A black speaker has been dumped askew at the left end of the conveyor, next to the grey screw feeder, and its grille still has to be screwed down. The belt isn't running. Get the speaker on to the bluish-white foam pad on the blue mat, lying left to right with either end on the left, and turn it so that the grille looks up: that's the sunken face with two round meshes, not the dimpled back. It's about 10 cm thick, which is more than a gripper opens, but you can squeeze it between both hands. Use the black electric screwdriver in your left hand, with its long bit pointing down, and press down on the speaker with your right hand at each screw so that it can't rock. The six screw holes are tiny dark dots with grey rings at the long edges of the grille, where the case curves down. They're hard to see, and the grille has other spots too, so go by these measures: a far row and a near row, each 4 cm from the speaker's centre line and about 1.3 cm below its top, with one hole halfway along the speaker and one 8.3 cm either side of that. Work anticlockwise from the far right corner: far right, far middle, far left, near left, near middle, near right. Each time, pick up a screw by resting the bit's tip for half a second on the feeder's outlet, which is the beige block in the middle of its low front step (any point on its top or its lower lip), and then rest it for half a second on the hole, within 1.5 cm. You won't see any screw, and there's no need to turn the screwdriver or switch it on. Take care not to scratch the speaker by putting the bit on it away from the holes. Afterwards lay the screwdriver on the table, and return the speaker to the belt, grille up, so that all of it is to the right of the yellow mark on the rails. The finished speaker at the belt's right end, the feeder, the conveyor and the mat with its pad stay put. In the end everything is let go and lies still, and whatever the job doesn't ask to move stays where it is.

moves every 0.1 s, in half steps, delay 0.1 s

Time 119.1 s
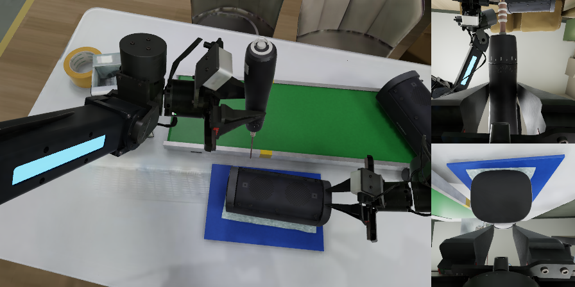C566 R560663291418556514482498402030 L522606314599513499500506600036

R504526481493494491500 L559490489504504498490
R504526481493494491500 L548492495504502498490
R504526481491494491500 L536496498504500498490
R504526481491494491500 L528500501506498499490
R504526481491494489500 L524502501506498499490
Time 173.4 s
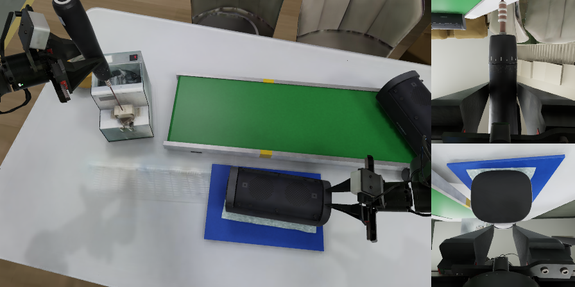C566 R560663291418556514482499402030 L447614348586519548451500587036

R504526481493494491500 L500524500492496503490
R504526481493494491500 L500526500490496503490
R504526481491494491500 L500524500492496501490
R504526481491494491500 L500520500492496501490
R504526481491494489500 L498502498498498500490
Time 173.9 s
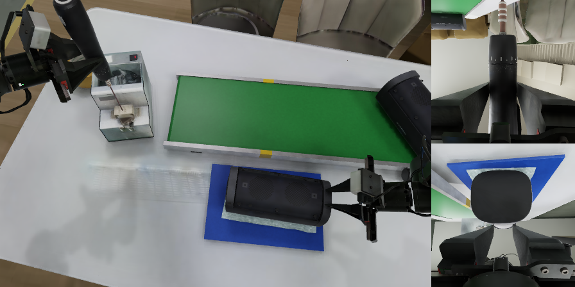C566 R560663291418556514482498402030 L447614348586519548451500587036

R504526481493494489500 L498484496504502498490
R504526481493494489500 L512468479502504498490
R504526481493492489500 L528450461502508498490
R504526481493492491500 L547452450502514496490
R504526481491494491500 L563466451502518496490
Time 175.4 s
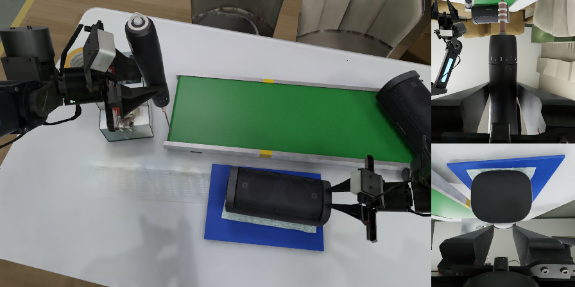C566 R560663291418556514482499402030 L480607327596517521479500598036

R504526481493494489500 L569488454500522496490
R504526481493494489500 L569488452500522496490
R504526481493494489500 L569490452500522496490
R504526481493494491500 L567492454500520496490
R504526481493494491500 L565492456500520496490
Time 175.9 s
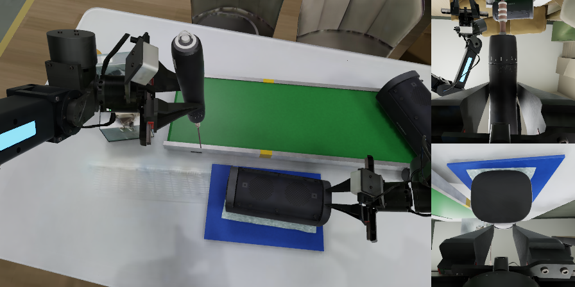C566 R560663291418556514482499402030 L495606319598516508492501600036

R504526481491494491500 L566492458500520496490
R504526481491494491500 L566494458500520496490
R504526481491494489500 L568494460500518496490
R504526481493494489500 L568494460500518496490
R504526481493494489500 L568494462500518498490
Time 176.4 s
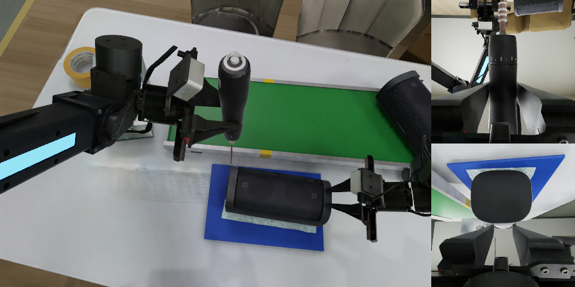C566 R560663291418556514482498402030 L512606308599514491509501600036

R504526481493492489500 L566496464500518498490
R504526481493492491500 L566498464500516498490
R504526481491494491500 L566498464498516498490
R504526481491494489500 L566496464500516498490
R504526481493494489500 L566496464500516498490
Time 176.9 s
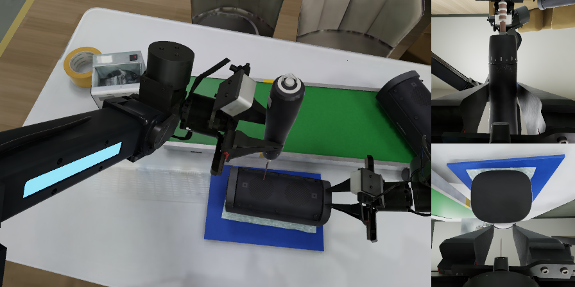C566 R560663291418555514482498402030 L527605300597513478522502597036

R504526481493494489500 L566496464500516500490
R504526481493494489500 L567496466500516500490
R504526481493494489500 L567498466500516500490
R504526481493494491500 L563502467500514500490
R504526481493494491500 L555502468498512500490
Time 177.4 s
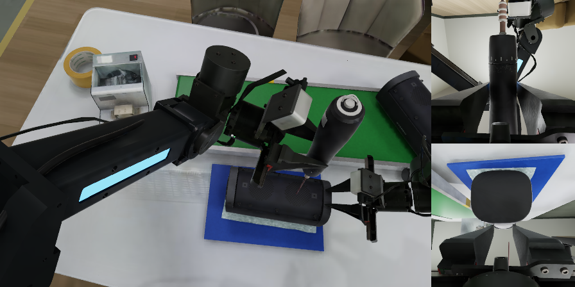C566 R560663291418556514482499402030 L544605291592512463537501593036

R504526481491494491500 L542500477498510500490
R504526481491494491500 L534502484500506500490
R504526481491494491500 L527506487500504500490
R504526481493494489500 L524508485500504502490
R504526479493494489500 L521506490
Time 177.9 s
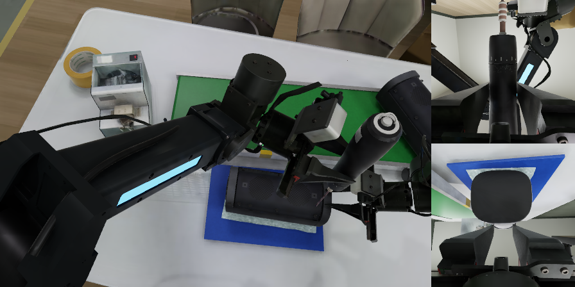C566 R560663291418556514482498402030 L552606286589512456544502590036

R504526481493494489500 L515504494
R504526481491494491500 L509508495
R504526481491494491500 L510510497504498502490
R504526481491494491500 L509512495
R504526481493494489500 L509516495504498502490
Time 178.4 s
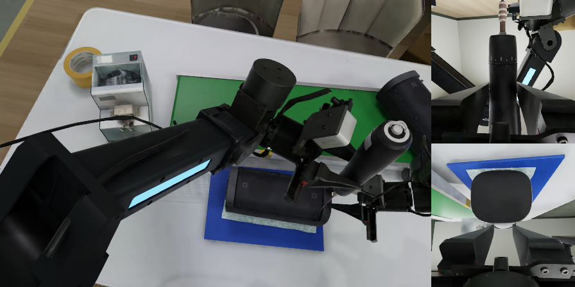C566 R560663291418556514482498402030 L555608285589513455545502589036

R504526481493494489500 L508510497
R504526481493494489500 L504506500
R504526481493494491500
R504526481493492491500
R504526481491494491500
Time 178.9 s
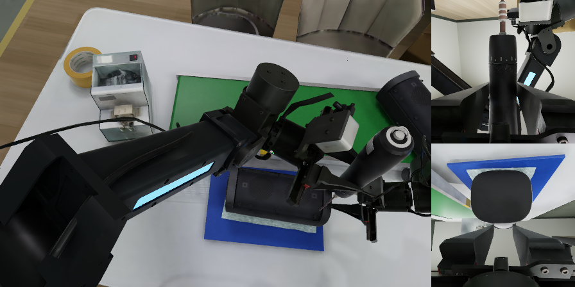C566 R560663291418556514482499402030 L556609284589514456544501590036

R504526481491494489500
R504526481491494489500
R504526481493494489500
R504526481493494489500
R504526481493494489500
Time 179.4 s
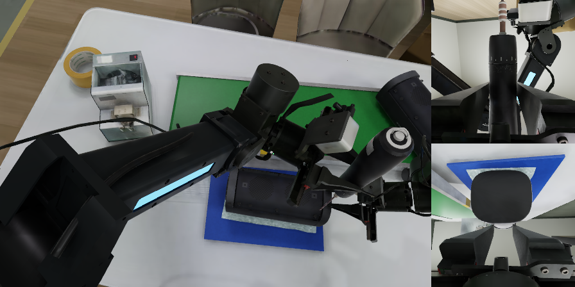C566 R560663291418556514482499402030 L556609284589514456544500590036

R504526481493494489500
R504526481493492491500
R504526481493492491500
R504526481491494491500
R504526481491494489500
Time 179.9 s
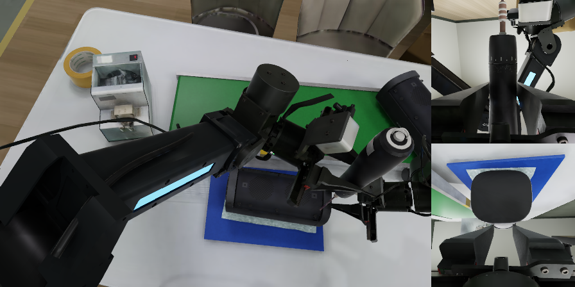C566 R560663291418555514482498402030 L556609284589514456544500590036

R504526481493494489500
R504526481493494489500 L504508496502500504490
R504526481493494489500 L507518491503500506490
R504526481493494489500 L509526489503500508490
R504526481493494489500 L509524489503500506490
R504526481493494491500 L505524493503498506490
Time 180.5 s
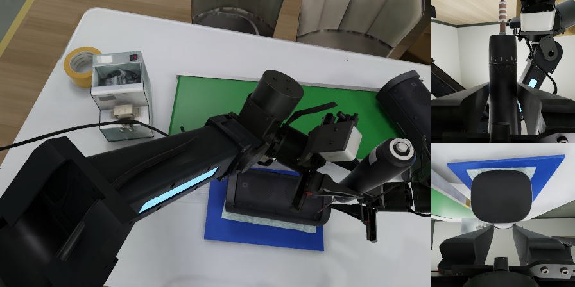C566 R560663291418556514482499402030 L557613282588518457544500590036

R504526481493492491500 L502522498501498506490
R504526481491494491500 L500522498497498506490
R504526481491494489500 L498520500495498507490
R504526481491494489500 L498518500495498507490
R504526481493494489500 L498520500495498507490
R504526481493494489500 L498522500495498509490
R504526481493494489500 L498526500495498509490
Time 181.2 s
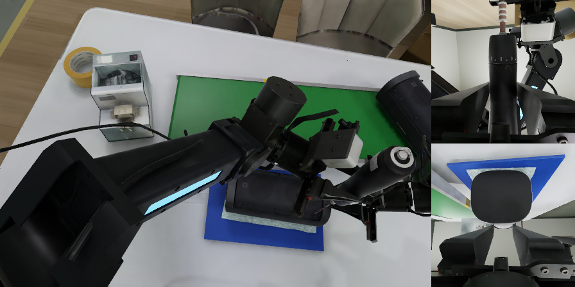C566 R560663291418556514482499402030 L558616282588520458543500590036

R504526481493494491500 L496522500495498509490
R504526481493494491500 L496520500495498507490
R504526481491494491500 L496500502496500500490
R504526481491494491500 L496480502498502496490
R504526481491494491500 L490456503500502500490
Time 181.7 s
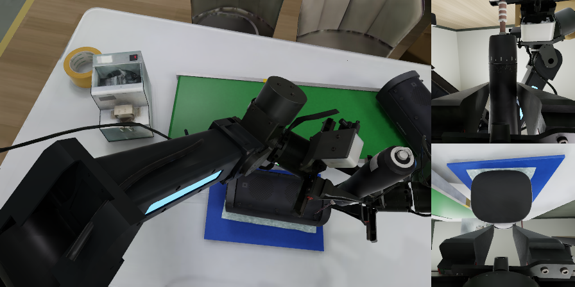C566 R560663291418556514482499402030 L558616282588520457543500590036

R504526481491494489500 L484432502500502504490
R504526481493494489500 L464442506506498517490
R504526481493494489500 L447470510511496529490
R504526481493492489500 L433508512509494541490
R504526481493494489500 L429524512509494543490
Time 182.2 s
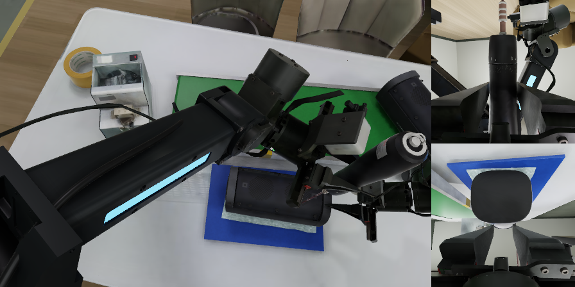C566 R560663291418556514482499402030 L552608284586533461542501591036

R504526481491494489500 L429518510509496541490
R504526481491494489500 L430508508508496539490
R502510484493494493500 L432506504508496537490
R500494486493496495500 L430508504507496540490
R501484488497498492500 L428514506507496540490
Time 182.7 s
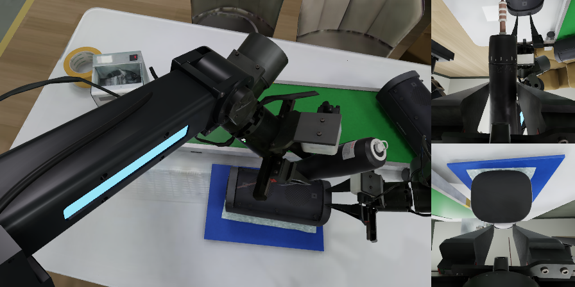C566 R560663291419556514482499402030 L536614289570565470535505594036

R501472488501502494500 L426516504507494540490
R505478489511508487493 L424520505506494538490
R511492491518512478493 L424522507504494538490
R515504492517512474490 L424528505504496534490
R514506496515510476494 L424534505502496534490
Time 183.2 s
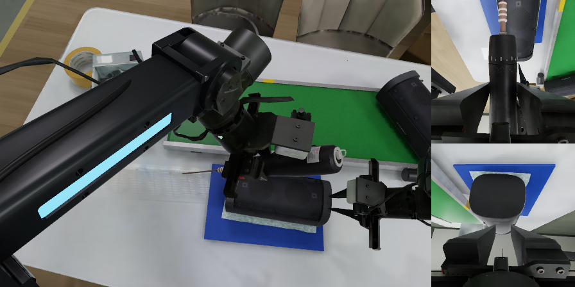C566 R561661288429568519482509402023 L520620292548586480528506596036

R512504497514508480500 L430532502501496530490
R509504495514508482494 L432534502501496526490
R509504495514508482494 L432540502501496524490
R509504495514508482500 L432540504502496522490
R509502495516506482495 L434544505502498520490
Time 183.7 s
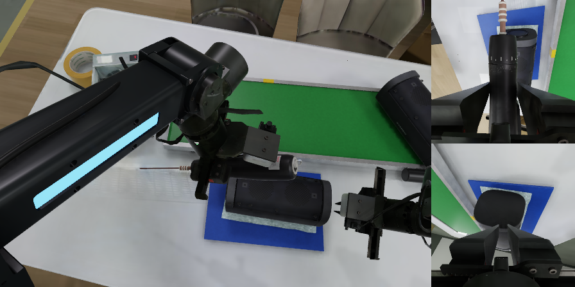C566 R565664286446578531481525405013 L504630295528595486524507597036

R507502493516506480500 L436544505500498518490
R507502495516506482500 L440544503500498516490
R508506499514506482500 L438548503500498518490
R508510499516506482500 L438552501498498518490
R508512499516506480500 L438550501498498518490
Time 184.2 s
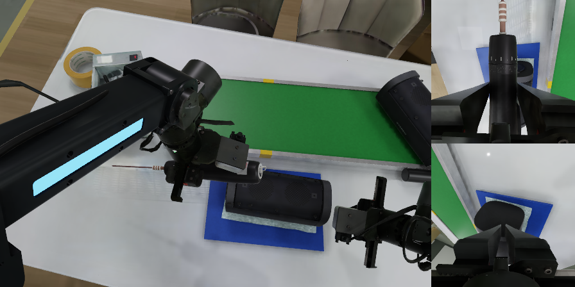C566 R568667284463583542484539409007 L491641298516598491521506598036

R503518508513506486494 L436552499498498518490
R500524518511504491494 L436550499498498518490
R494530521506502499500 L436552499498498518490
R490532519 L436552499496498519490
R489518513 L435552497496498521490
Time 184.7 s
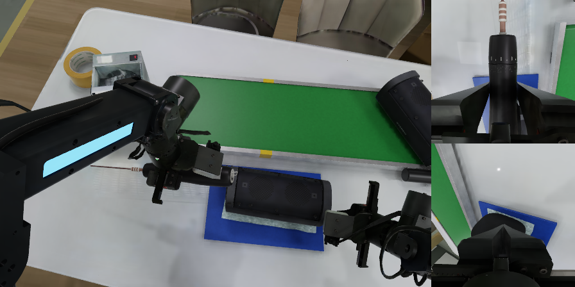C566 R570673286474583549487547413000 L479654301505600494519505598036

R493504505 L433552498496498521490
R492498501 L433552496496498521490
R492498497 L431552496496498521490
R492498497 L431550496498498520490
R490498497 L431550496496498521490
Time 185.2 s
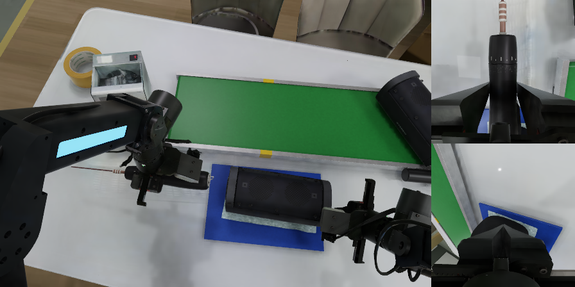C566 R569675288474583550487548413000 L466666304493600496516505599036

R490498497 L433550494496498521490
R492498497 L433552494496500521490
R492498497 L445552490496500519490
R492498497 L454552489496500517490
R492498497 L470548485493500511490
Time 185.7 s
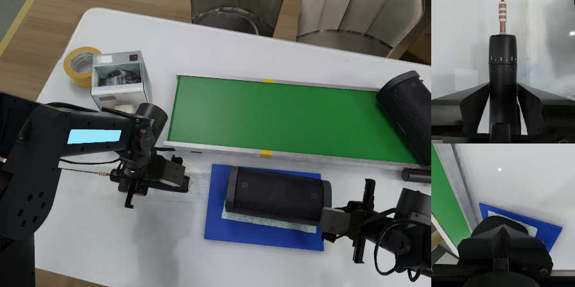C566 R569675288474583550487548413000 L454679306483599499514504599036

R492498497 L478546482493500509490
R492498497 L482534480493500507490
R489498495 L484522484493500507490
R490498497 L484512482493500507490
R492498497 L484510480491500507490
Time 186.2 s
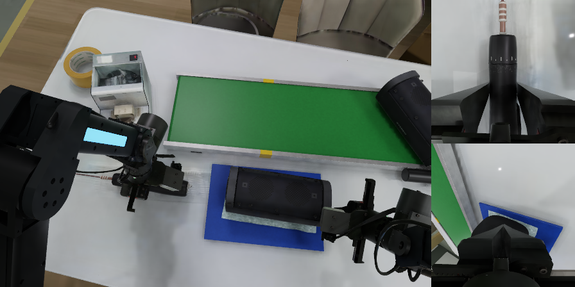C566 R569675288474583550486548413000 L453687307482598500515503599036

R494498497 L484504480491498507524
R494498497 L483502478491498507524
R492498497 L483502478491498507520
R494498497 L483504474491498509500
R494498497 L483504474491498509500
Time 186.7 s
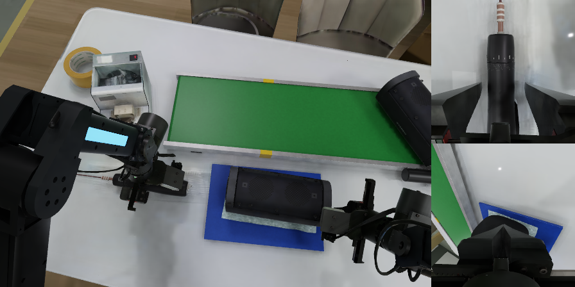C566 R569675288474583550486548413000 L453688307483598500515502599058

R494498499 L483504474489498509500
R494498497 L483504472489500507500
R494498497 L484482470489500507500
R494498499 L488462469489498509500
R494498497 L495442472491498507500
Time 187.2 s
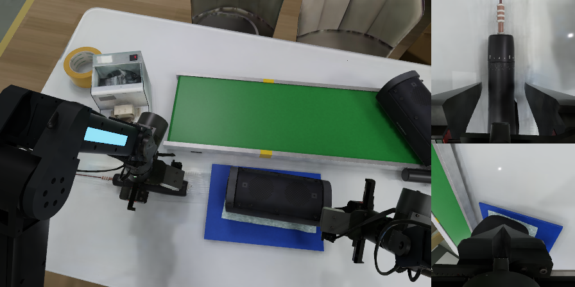C566 R569675288474583550486548413000 L454686307482598501515502599058

R494498497 L499436472491498507500
R494498499 L512446466494500497493
R494498499 L526458463499502488493
R494498499 L540470461504504479487
R494498499 L549476466507506475491
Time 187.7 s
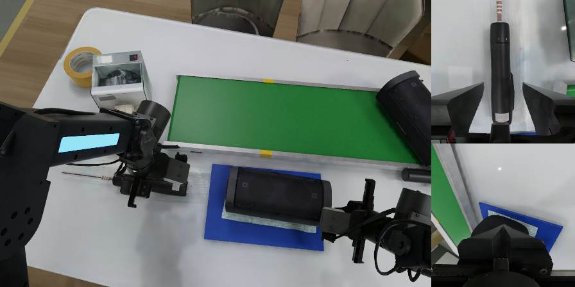C566 R569675288474583550486548413000 L460672306490599505517496598050

R494498499 L553484468509506471487
R496498498 L553486468509506471491
L553496470509506471486
L556504476511506471490
L556516478511506471486
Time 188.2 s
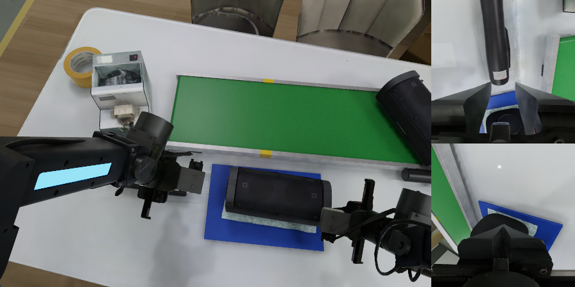C566 R568675288472582549486547413000 L475667303517597518521479596029

L556522478513506470491
L532518482506502483495
L526520481502502486491
L524524477502502486492
L525528471500502484500
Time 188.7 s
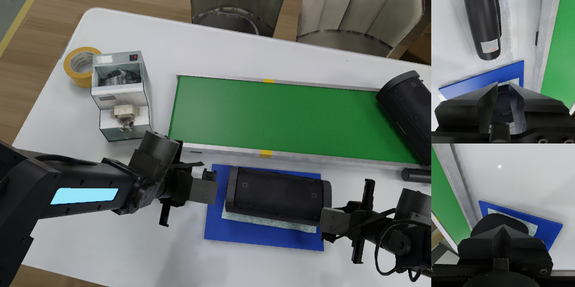C566 R568675288472582549486547413000 L487669302538588527520463591012

L514520478499500490500
L508516481499500492490
L505516477497500494490
L503518473495500494500
L503516475496500496500
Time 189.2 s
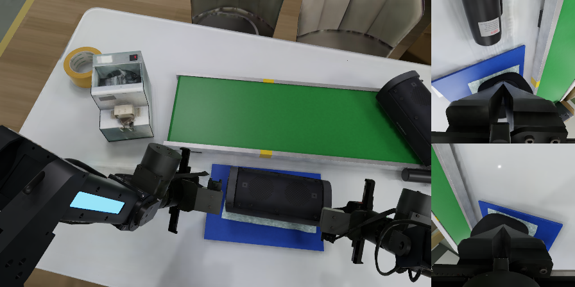C566 R568675288472582549486547413000 L493670300550581531518456588000

L501516476496500496500
L501518476496500496500
L501518478496498496500
L496518480494498501500
L490516483492498503500
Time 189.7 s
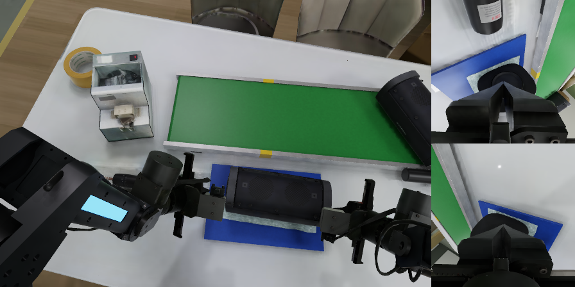C566 R568675288472582549486547413000 L497670298556577532517452586000

L486518483491496505500
L484518484491496505500
L484518484491496507500
L484520484491496507500
L482520484491496507500
L482520484491496507500
L484520484491496507500
L484520484491496507500
L484520484491496507500
L484518484491496507500
L484518484491496507500
L485516488493496505500
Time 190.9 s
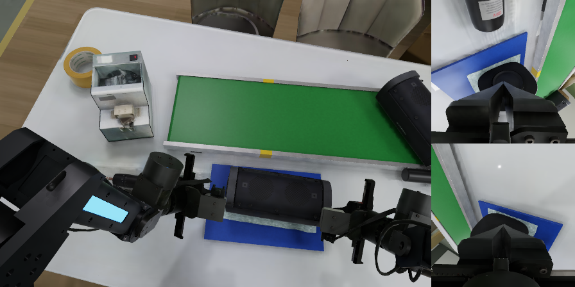C566 R568675288472582549486547413000 L497671297556577531517452586000

L487514489494496505500
L487514489494496505500
L487512491494498505500
L487512491494498505500
L489512491494498505500
L489512491494498505500
L489512489494498505500
L489512489494498505500
L489512489494498505500
L489512489494498505500
L489512489494498505500
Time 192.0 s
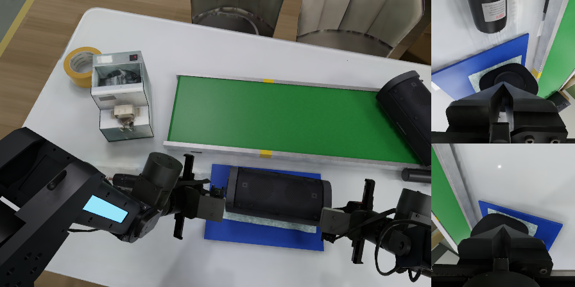C566 R568675288472582549486547413000 L496671297556577531517453587000

L491510493496498504500
L494506497
L496504498
L496502498
L498502498
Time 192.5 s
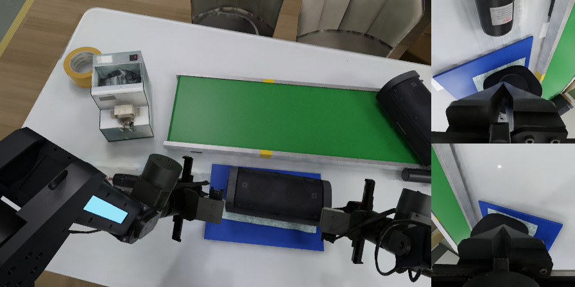C566 R568675288472582549486547413000 L496672296554578530517455588000

hold
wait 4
R494500503500502498500 L513506509502500498500
R487498506 L528510517503500494500
R493498507502502496500 L537510524505502491500
R503498508504502496500 L539508526507502489500
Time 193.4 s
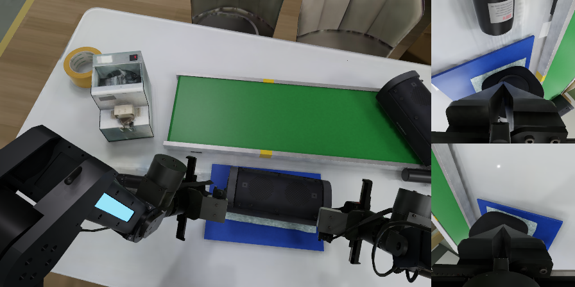C566 R567674288472582549485547413000 L498674297555578530516454587000

R495498509 L540502514505502491500
R479500508 L542498501
R468498506502498502500 L542490495501504494500
R470494501503494508500 L535484492501508490500
R458486505506488515500 L542470493504512483500
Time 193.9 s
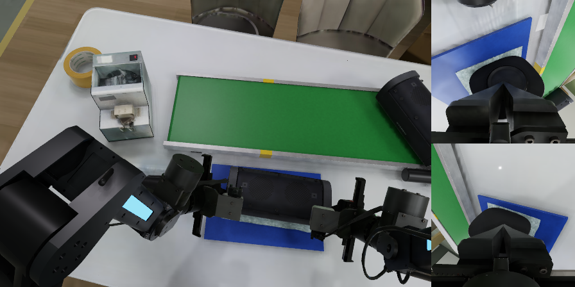C566 R564674288474582550485548413000 L506675299559574531516452586000

R443478509509482523500 L559456491507520475500
R443468511511480523500 L560444495507520475500
R443458513513480523500 L562432497509520473500
R446436518513480523500 L564408499509520473500
R448420518511480523500 L568390498507520473500
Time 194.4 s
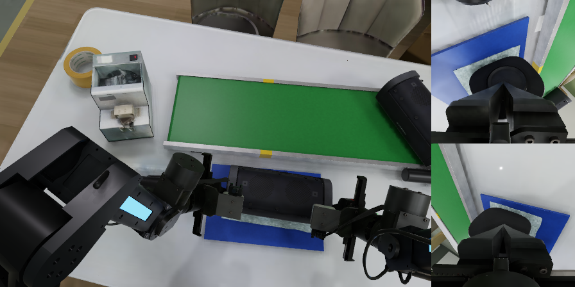C566 R564672289474582551485549414000 L507672299559574532515451586000

R459424529509480525500 L580394509507520473500
R468438538507478525500 L593408518505522473500
R477456549507478525500 L601428525505522475500
R476468557509476527500 L606440528505520475500
R477476561509476527500 L608450530505520475500
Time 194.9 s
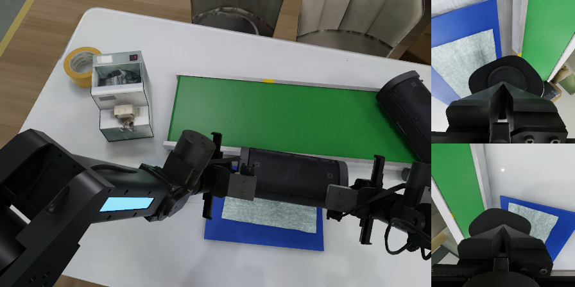C566 R569662296475583551486549414000 L512662306560573533514450585000

R475478559509476529500 L608454528503520477500
R473476559511476529500 L610452528503520477500
R471476562511476529500 L610450528505520475500
R469476562511476529500 L610452526505520475500
R467476562510476531500 L612450526505520475500
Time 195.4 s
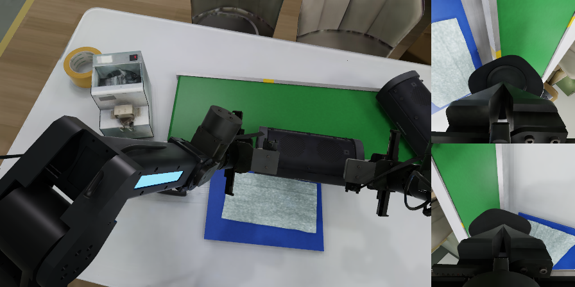C566 R581662310475583550487549414000 L524661319559573535513449585000

R467476562510476531500 L613450523503520475500
R465476562510476531500 L615450521503522475500
R463476563512476531500 L617450519505522475500
R461476563512476531500 L617448517505522477500
R461476565510476531500 L619448517505522477500
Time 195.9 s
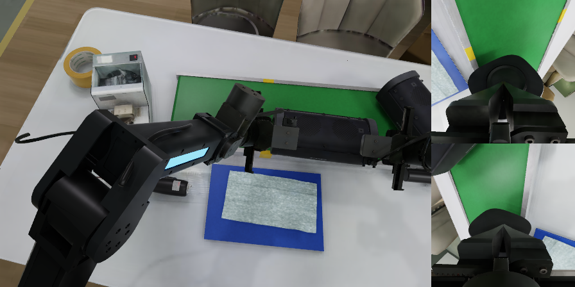C566 R592662323475583550489549413000 L534661332559573536511449585000

R459478565510474531500 L620448514503522475500
R455488562510476531500 L618458511503522475500
R450500556510476533500 L617468505503522475500
R442506537510478531500 L594478493503520477500
R438504519509482527500 L572480482504518479500
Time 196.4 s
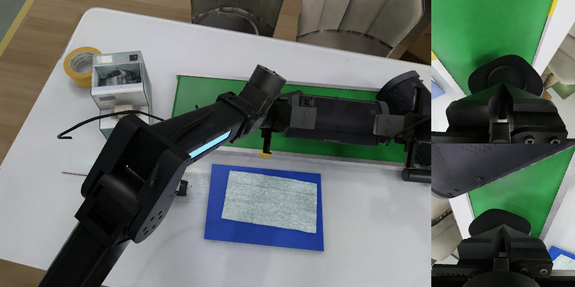C566 R602665335474583549491549413000 L543664342558573537510449586000

R443500511507484523500 L550486480502516486500
R457500511508488517500 L537492486503512490500
R475504507506492513500 L521502492501508494500
R492510501503496508500 L504512498500502498500
R512512499500498504500 L484514502500502500500
